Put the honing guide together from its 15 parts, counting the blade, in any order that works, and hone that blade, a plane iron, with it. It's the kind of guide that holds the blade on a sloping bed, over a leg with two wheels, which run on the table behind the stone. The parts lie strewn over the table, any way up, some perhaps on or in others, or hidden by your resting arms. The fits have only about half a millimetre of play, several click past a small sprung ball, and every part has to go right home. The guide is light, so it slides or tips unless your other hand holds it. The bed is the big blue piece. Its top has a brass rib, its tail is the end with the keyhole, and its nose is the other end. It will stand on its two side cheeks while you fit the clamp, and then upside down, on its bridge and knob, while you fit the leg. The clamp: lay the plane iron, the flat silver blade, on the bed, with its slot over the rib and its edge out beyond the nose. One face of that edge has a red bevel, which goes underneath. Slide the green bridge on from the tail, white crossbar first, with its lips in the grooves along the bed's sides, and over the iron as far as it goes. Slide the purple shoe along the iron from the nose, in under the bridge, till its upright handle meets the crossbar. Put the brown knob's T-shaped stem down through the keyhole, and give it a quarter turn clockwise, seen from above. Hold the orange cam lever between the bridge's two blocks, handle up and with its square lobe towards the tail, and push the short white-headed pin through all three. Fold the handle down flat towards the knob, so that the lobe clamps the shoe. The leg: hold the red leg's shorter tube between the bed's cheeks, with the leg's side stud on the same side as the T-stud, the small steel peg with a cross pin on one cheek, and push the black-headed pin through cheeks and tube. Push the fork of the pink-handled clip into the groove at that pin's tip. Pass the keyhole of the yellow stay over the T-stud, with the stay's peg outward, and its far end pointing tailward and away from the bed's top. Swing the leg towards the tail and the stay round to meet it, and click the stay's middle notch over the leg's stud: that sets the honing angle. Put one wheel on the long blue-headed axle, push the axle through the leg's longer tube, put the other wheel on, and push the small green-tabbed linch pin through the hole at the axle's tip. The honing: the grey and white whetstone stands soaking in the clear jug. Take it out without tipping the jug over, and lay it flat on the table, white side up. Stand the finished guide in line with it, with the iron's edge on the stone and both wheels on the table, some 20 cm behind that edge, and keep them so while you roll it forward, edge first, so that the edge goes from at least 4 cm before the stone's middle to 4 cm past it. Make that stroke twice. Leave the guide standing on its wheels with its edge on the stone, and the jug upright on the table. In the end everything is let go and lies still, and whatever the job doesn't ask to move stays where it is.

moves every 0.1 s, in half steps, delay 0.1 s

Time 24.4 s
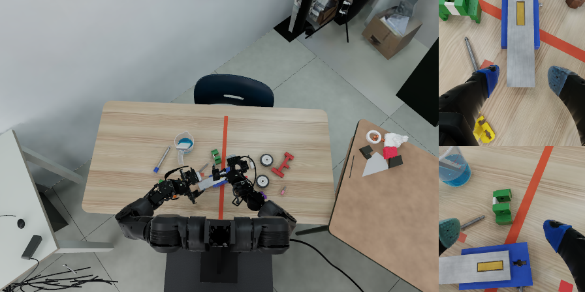C570 R502811344465559573593516533093e557763271 L479816320566569528540498409055e420748271

R475526511490494478500e478486559
R486518513493494480500e481486549
R494512515497496482500e484486539
R499508513499498486500e488488530
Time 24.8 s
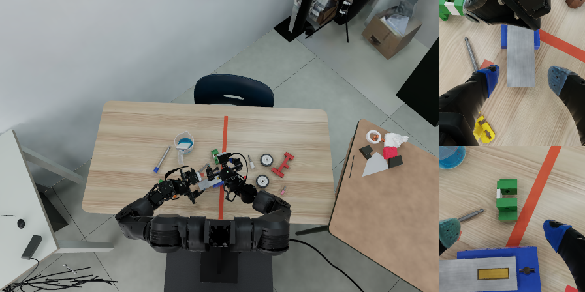C570 R498816346471568567593505535093e553761282 L479816320566569528540498409055e420748271

R498504508499498490500e492492518
Re496496507
hold
hold
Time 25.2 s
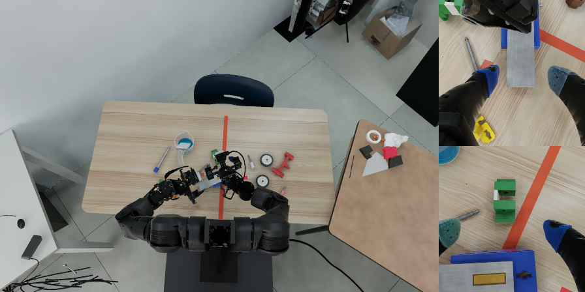C570 R498817347474571566593500536093e552760285 L479816320566569528540498409055e420748271

hold
hold
R499498502502500501460
R498498503502500501460
R498498503499500502474
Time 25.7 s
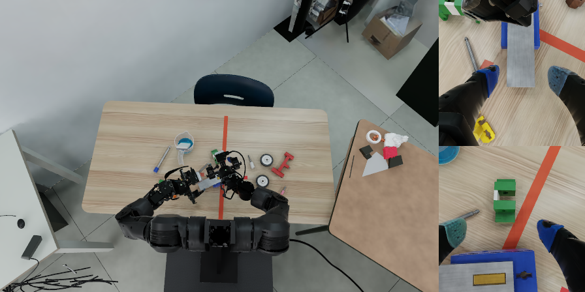C570 R498817347474571566593500536069e551760285 L479816320566569528540498409055e420748271

R498498503501500503493e495506493
Re496506491
hold
R499504495
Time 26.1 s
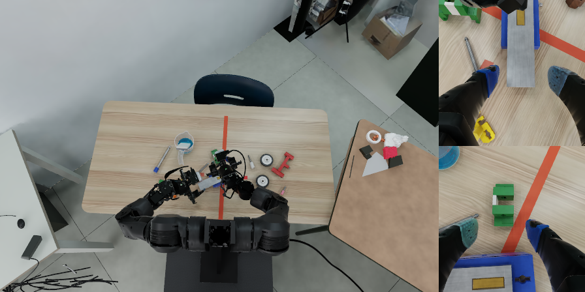C570 R498816348474570567593500536053e551760285 L479816320566569528540498409055e420748271

hold
hold
hold
hold
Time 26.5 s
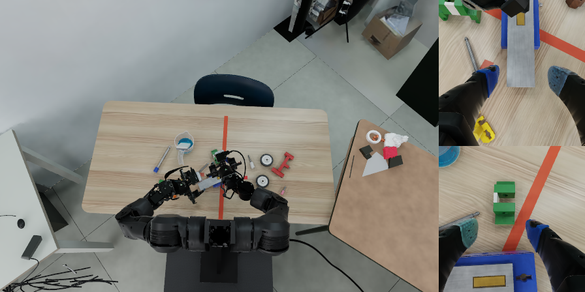C570 R497817348474570566593501536053e551760284 L479816320566569528540498409055e420748271

hold
R500504504
R498508508
R496510511
R496510511
R496508514
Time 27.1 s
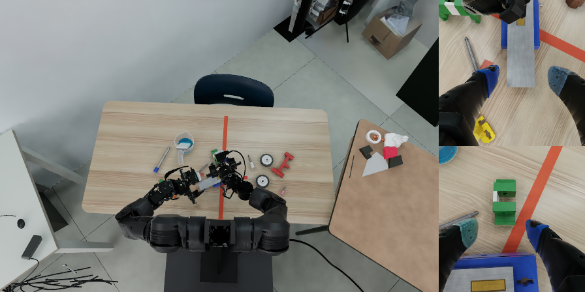C570 R497819348474571566593501536053e549761285 L479816320566569528540498409055e420748271

R498506515e480506498
R495506516e479504500
R496510511
R495512509
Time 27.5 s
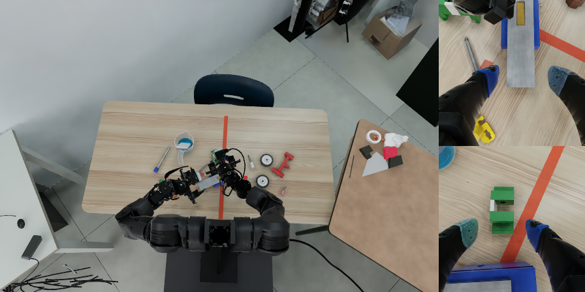C570 R496820351474570567593501536053e546761285 L479816320566569528540498409055e420748271

R496510511
R495508513
R496508514
R496508514
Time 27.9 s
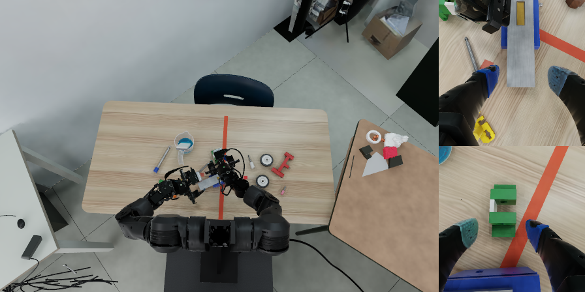C570 R495823353474570566593501537053e543761286 L479816320566569528540498409055e420748271

R496506514
R496504514500502500500
R498502511
R499498506
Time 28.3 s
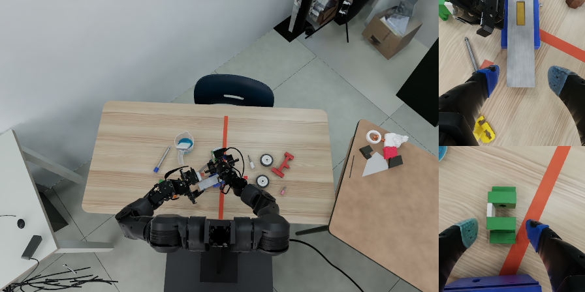C570 R495825354474571566593500536053e540761287 L479816320566569528540498409055e420748271

R500496504
R500496504
R501498505
R501498505
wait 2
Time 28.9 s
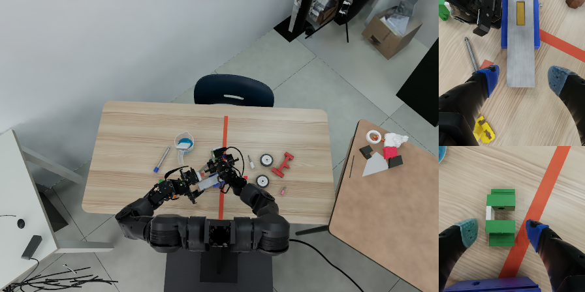C570 R495825355474571566593500536053e539761288 L479816320566569528540498409055e420748271

hold
R500498500500500500460
R500500500500500500460
R500500500500500500462
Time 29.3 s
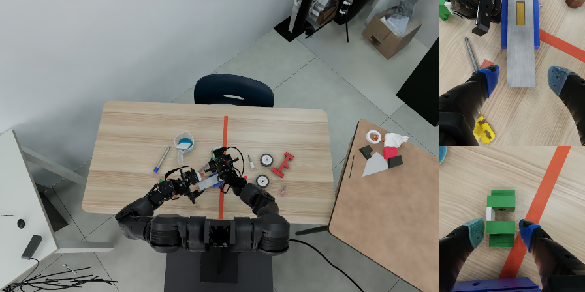C570 R495825355474570566593501536034e539760288 L479816320566569528540498409055e420748271

R501500498498500499471
R500500500500500500471
R500500500501500498471
hold
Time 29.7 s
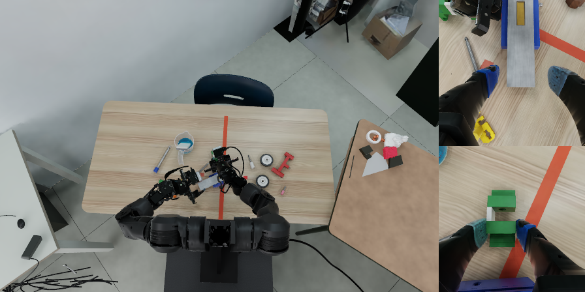C570 R495825355474571566593501536030e540760287 L479816320566569528540498409055e420748271

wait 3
R514474492 L495500497502500497508
R525448484 L491502495504500493508
R532438484502496501490 L486506492505498491500
R551456476 L483508490504498493500
R563472467500496500490 L483508490504500493500
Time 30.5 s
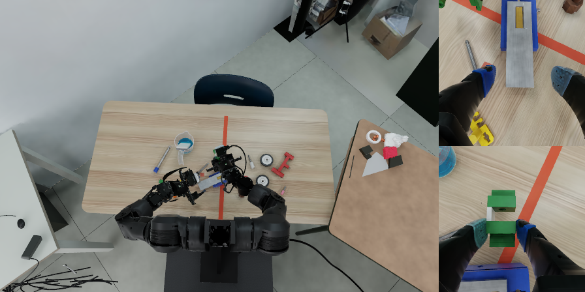C570 R498815353473570566593502537030e550760286 L479815319570564530540498409062e420748270

R572482463499496497490 L482508492505500491500
R552490474 L485508494
R551500476 L487508490500500496500
R552506470497498501490 L489504491502500492500
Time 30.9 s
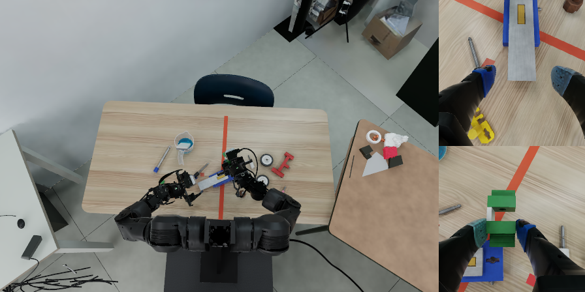C570 R509811348472570566592500539030e562757281 L476816319574559533541500409062e419748269

R560510468498496499490 L486508492503500495500
R553508475 L489508491503500495500
R531506483 L495504493
R513512485 L495506493499500497500e498496508
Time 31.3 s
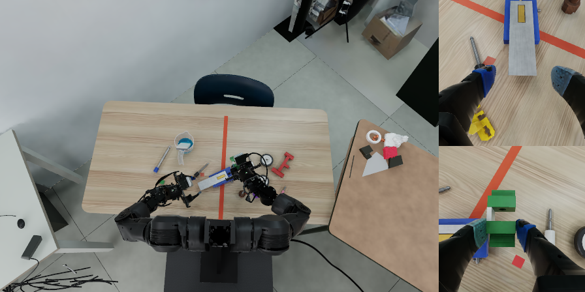C570 R519813343472571565592500540030e569755276 L474816318576555534541500409062e419748268

R506518482499498502490 L494504494502500497500e498496508
R504522481 L490502501504500498500
R504520481 L489498507505500496500
R502516485 L491500504
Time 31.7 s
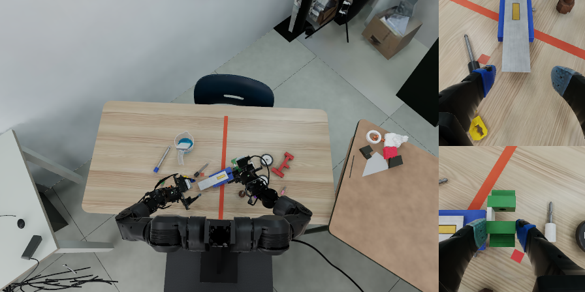C570 R520815340471570565591501541030e570755274 L473817316578552534541499409062e419748269

R502516485 L495500501503500499500
R504516486 L498500499502500497500
R504516486498496499490 L497502498
R503512488 L496502500501500498500
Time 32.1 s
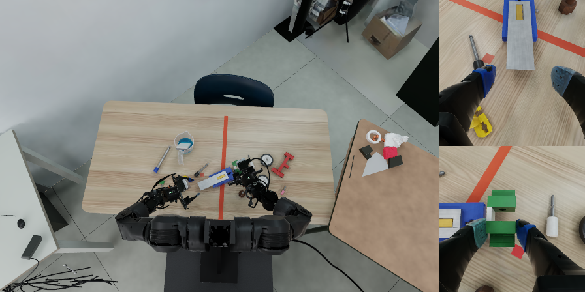C570 R520818338471571565591501541030e570755273 L472817317578551536541500409062e419748269

R502508492 L500500500
R500504496
R500502496
R500502496
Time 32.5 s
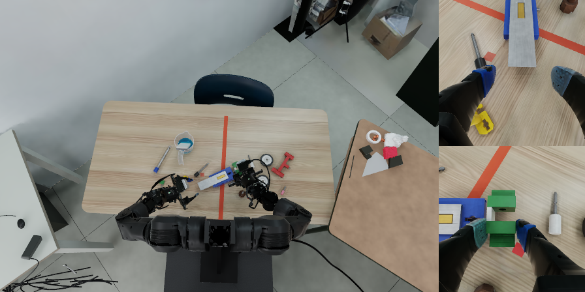C570 R520819337470571564591501542030e570755273 L471817317579550536542500409062e420748269

R500502496
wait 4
L505502503
L509506505
L512506507
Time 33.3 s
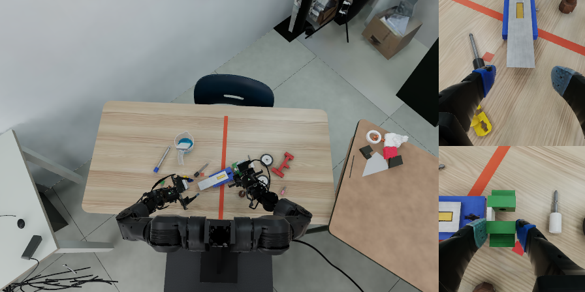C570 R521819337470571564591501542030e570755272 L472818317579550536541500409062e420749269

L514506508
L516506509503500499500
L513506510
L513506510
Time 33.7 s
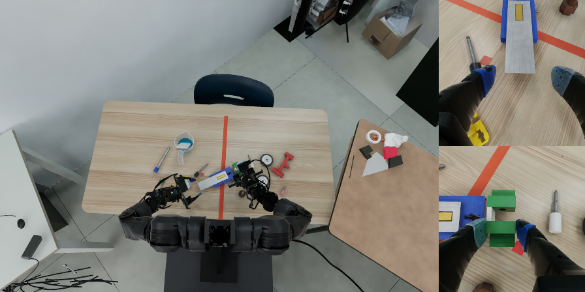C570 R521819337470571564591501542030e570755272 L475819317579549535541499409062e422750270

L512506511
L513506510
L513506510
L513506510
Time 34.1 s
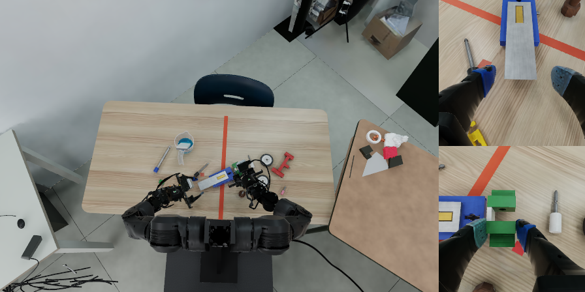C570 R521819337470571564591501542030e570755272 L477820319580549536541499409062e424752271

L514506512
L513508510503500502500
L513506510
L513506510
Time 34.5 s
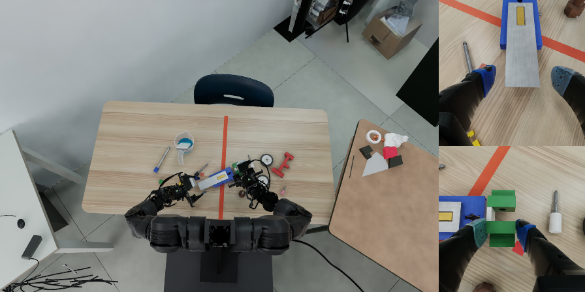C570 R521819337470571564591501542030e570755272 L479822320579549536541500409062e426754272

L510504510
L505502507
L501502505
hold
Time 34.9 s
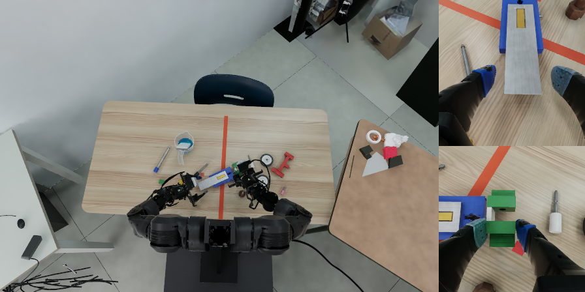C570 R521819337470571564591501542030e570755272 L481822321580549536541501409062e427755273

hold
hold
hold
L499498502502500501460
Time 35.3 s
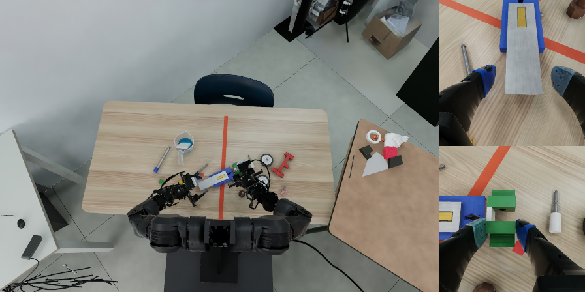C570 R521819337470571564591501542030e570755272 L481823321579549536541501409062e427755273

L499498502500500500460
L498500499500500500460
L497500501500500500461
L500500500500500500461
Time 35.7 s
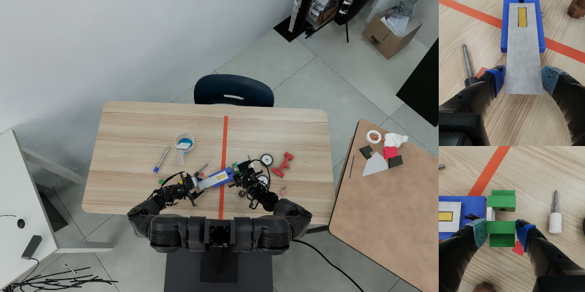C570 R521819337470571564591501542030e570755272 L481823321579549536541501409040e427755273

L500500500500500500461
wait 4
R497500498500504500490
R493498496500508500490
R490498494499510502490
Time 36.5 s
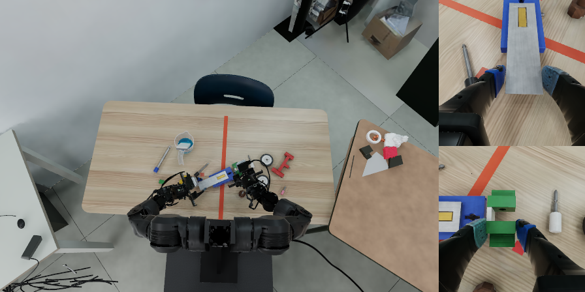C570 R521819337471571564591500541030e570756272 L481823321579549536541501409040e427755273

R484498495501510503490
R490500497500506500490
R494500499
hold
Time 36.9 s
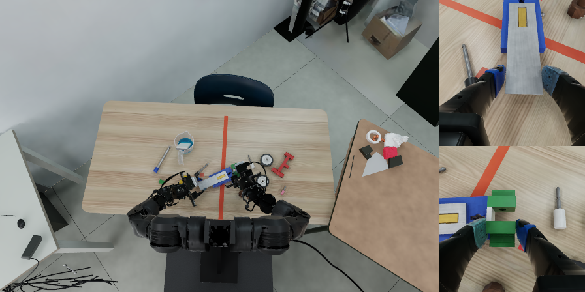C570 R519819335474571566593501537030e569757271 L481823321579549536541501409040e427755273

hold
R502500504
R502502504500504500490
hold
hold
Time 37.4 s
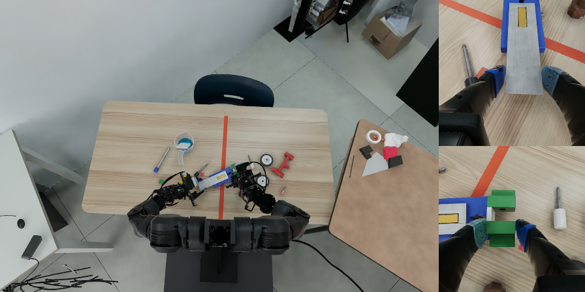C570 R519819336474571566593501536030e569757272 L481823321579549536541501409040e427755273

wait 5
R502498501
R502494504
R502494504
R501496503
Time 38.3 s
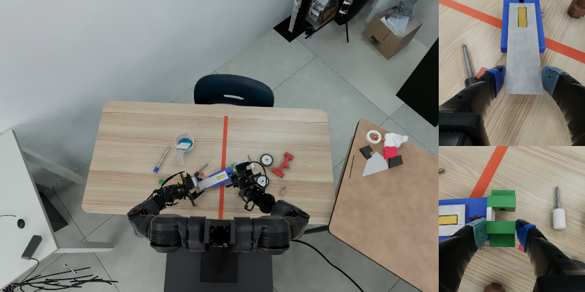C570 R519819336475571566594501535030e568757272 L481823321579549536541501409040e427755273

hold
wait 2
R496498500
R490500497
R487500495
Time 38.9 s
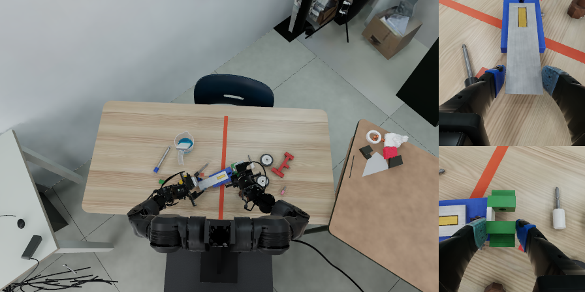C570 R519819336475571566594500535030e568757272 L481823321579549536541501409040e427755273

R489500498
R491502504
R495502501500494500490
R492500498501490498490
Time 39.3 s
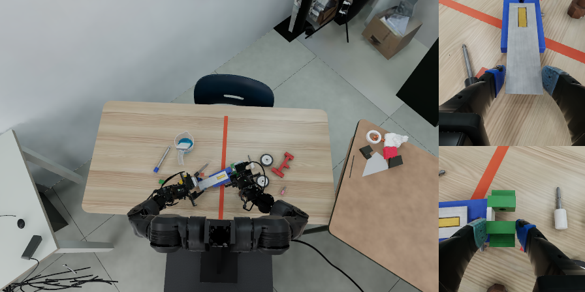C570 R518819336476571566594501534030e568757272 L481823321579549536541501409040e427755273

R487500495500488500490
R483498493500488500490
R482498492502490501490
R483498493501492503490
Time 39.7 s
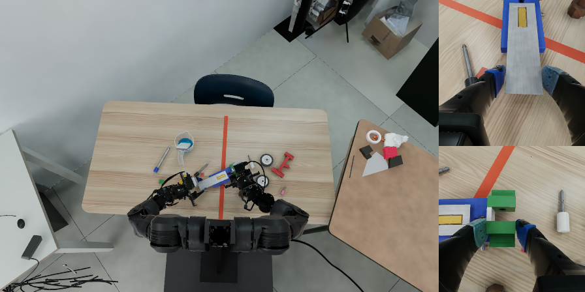C570 R517819336473571565592500539030e568757272 L481823321579549536541501409040e427755273

R490500494
R491500495
R491500495
R493500496
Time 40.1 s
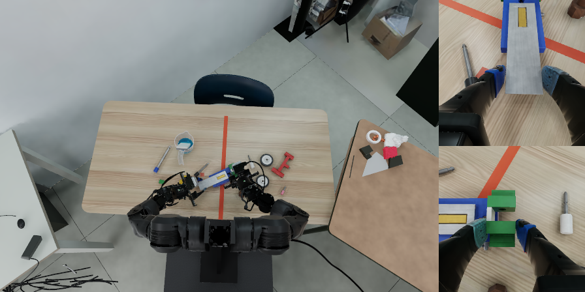C570 R516819335471571564591500541030e568757272 L481823321579549536541501409040e427755273

hold
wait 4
R495500497
R490500497498498503490
R487500495
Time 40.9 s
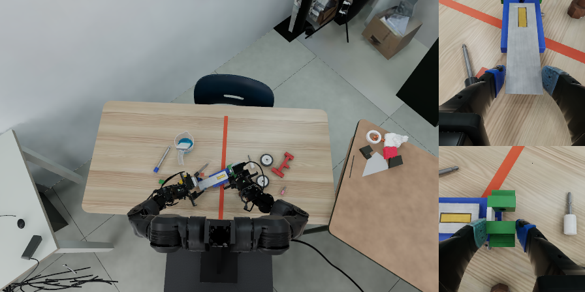C570 R515818335469571564591501542030e568757272 L481823321579549536541501409040e427755273

R489500496
R490500494
R487500495
R483500493
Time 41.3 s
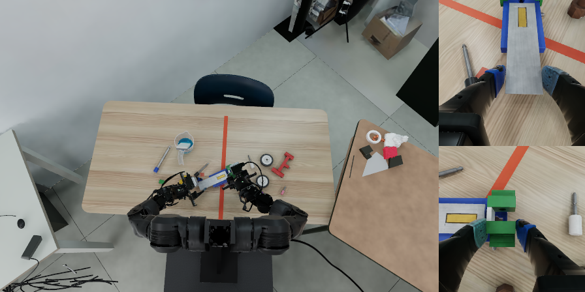C570 R513818334469571563591501542030e567758273 L481823321579549537541501409040e427755273

R482500492
R482500492
R484500491
R484500491e489510487
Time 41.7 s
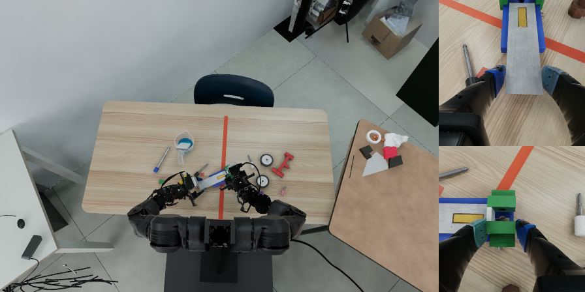C570 R511818333469571563591501542030e566758272 L481823321579549537541502409040e427755273

R484500491e487512486
R485500494
R489500496
R489498496
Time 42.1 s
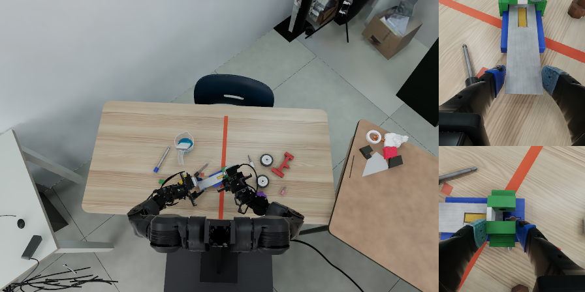C570 R508818332468571563590502543030e564760271 L481823321579549537541502409040e427755273

R485498494
R485498494
R482500492
R483500490
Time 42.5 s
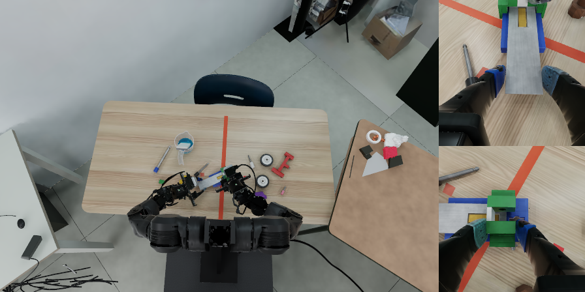C570 R506818331469571563591501542030e563760271 L481823321579549537541501409040e427755273

R484500491
R483500493e486510485
R483500493e482512483
R488500493
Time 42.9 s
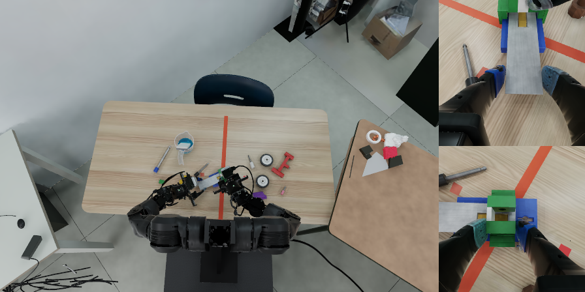C570 R503818330469571563590501543030e561762270 L481823321579549537541501409040e427755273

R488500493
R488500493
R487500495
R485500494
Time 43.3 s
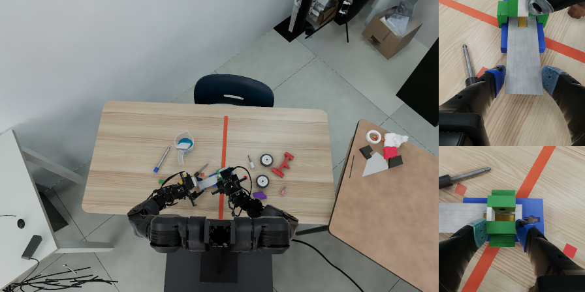C570 R502818329469571563590502543030e559763269 L481823321579549537541501409040e427755273

R482500492
R484500491e483510481
R483500490e481510480
R483500490
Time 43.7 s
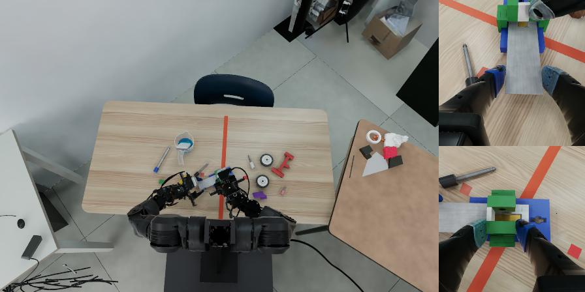C570 R500818328469571564590501543030e558764267 L481823321579549537541501409040e427755273

R485500494
R485500494
R482500492
R482500492e482508483
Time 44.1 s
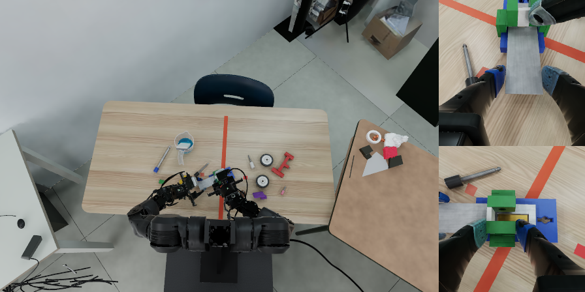C570 R497818327469571563591501542030e556765266 L481823321579549537541501409040e427755273

R483500493e481508480
R483500490
R488500493
R488500493
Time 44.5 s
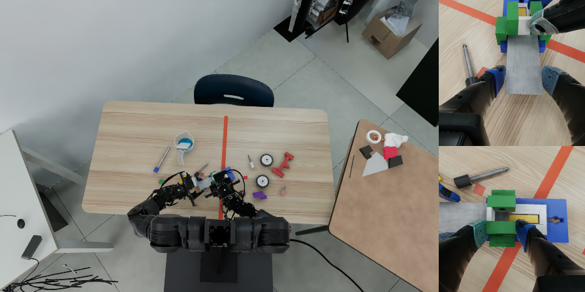C570 R494818325469571563590502543030e553766264 L481823321579549537541501409040e427755273

R485500494
R485500494
R488500493e486504485
R488498493e487504486
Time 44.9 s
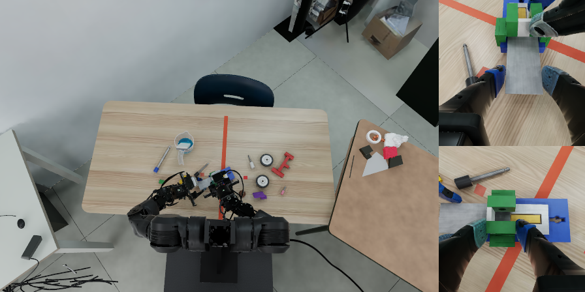C570 R494819325470571564591500542030e552766264 L480823321579549537541501409040e427755273

R488500493
R490500494
R490498494
R490498494
R490498494
R490500494
R491498495
R498500499500500500490 L497500501
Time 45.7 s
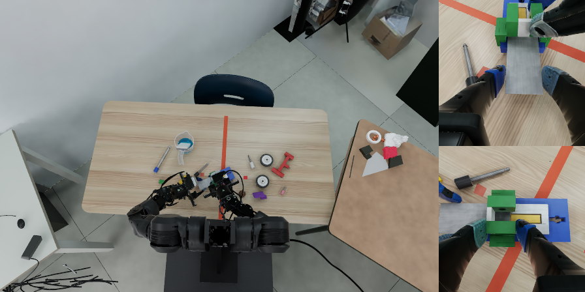C570 R494818325470571564591500542030e551767262 L480823321579549537541501409040e427755273

R504500505501502498490 L496500500
R502500504 L497500501500500500516
R503500502 L498500499500500500516
R505500503 L500500500500500500513
R514500508502504497490
R516500509502506497490
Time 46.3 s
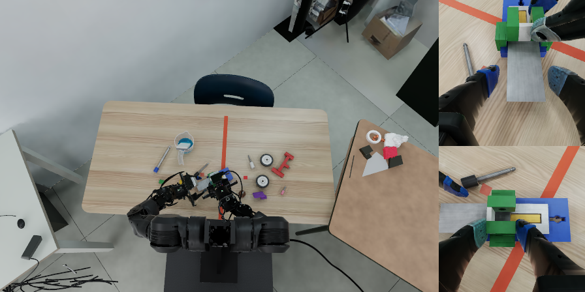C570 R492818324469571563590502543030e550767262 L480823321579549537541502409054e427755273

R516500509502506497490
R514500508
R510500506
R507500504
